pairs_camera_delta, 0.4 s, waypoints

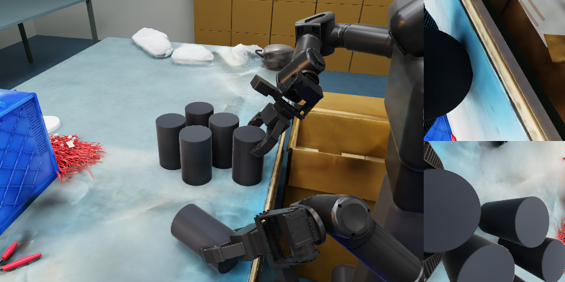R 99 22 1023, -62 70 35, -12 -52 84, 94. L 2 237 814, -67 28 69, -67 17 -72, 93. Camera 663, -1 -85 -53

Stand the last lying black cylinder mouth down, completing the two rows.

R: position x=+9 y=-18 z=-8 rotation rx=+0.1 ry=+0.1 rz=+0.0 grip=+1 | L: position x=-2 y=-3 z=-2 rotation rx=-0.1 ry=+0.0 rz=+0.3 grip=-17
